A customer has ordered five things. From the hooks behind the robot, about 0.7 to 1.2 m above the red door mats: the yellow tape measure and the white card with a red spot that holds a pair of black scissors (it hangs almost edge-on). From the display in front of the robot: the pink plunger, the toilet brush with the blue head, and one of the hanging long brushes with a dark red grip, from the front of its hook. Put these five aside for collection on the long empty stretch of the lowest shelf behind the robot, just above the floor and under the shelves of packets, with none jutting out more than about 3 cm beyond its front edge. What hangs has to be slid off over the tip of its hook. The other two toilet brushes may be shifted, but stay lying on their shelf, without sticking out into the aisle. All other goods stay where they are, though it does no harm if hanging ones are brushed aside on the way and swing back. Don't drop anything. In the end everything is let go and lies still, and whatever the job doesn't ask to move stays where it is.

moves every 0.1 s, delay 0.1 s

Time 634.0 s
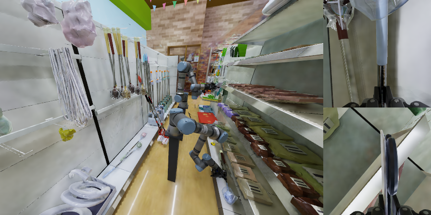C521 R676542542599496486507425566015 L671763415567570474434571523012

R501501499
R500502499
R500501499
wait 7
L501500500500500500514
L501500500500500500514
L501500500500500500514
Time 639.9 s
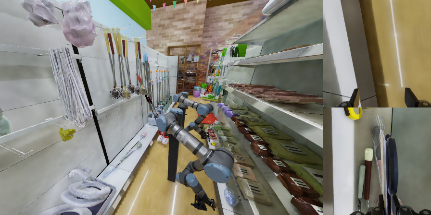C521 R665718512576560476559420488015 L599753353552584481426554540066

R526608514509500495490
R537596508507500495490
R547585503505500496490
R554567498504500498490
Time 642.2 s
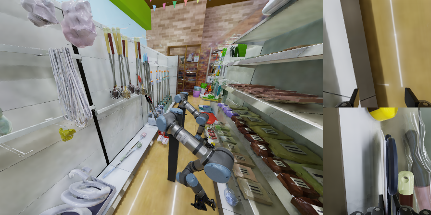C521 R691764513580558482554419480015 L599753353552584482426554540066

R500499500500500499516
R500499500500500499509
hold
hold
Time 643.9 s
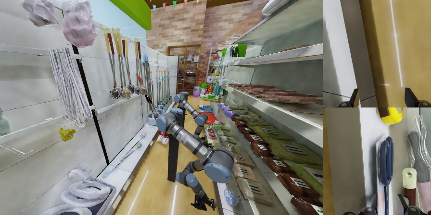C521 R681763515580557482554418479032 L599753353552584482426554540066

R453468496499500500527
R455467494499500500527
R464472494499500500517
R471476495500500500515
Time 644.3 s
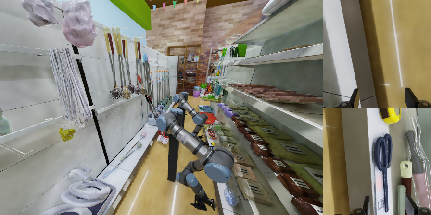C521 R670756515580558482554418479056 L599753353552584482426554540066

R481484496500500500506
R489489497
R495494498
R498496498
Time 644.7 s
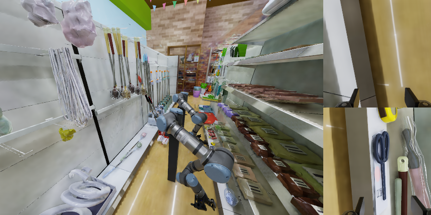C521 R664752514580558482554419479066 L599753353552584482426554540066

R500498499
R500498499
hold
hold
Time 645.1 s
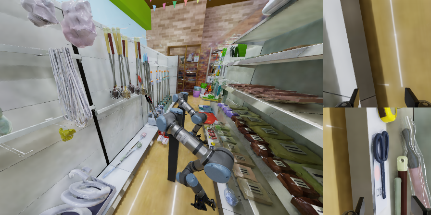C521 R664752514580558482554419479066 L599753353552584482426554540066

hold
hold
hold
hold
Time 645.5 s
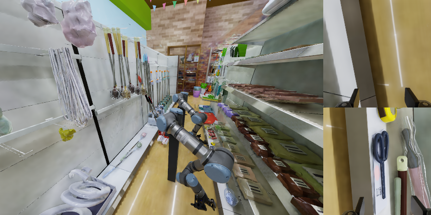C521 R664751514580558482554418479066 L599753353552584482426554540066

hold
hold
hold
hold
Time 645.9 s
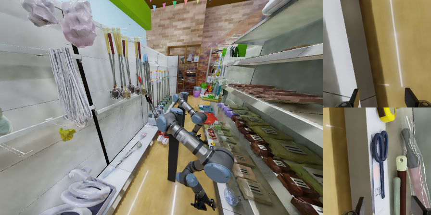C521 R664751513580557482554418480066 L599753353552584482426554540066

hold
hold
hold
hold
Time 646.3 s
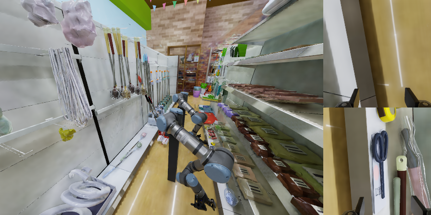C521 R664751513580557482554418480066 L599753353552584482426554540066

done
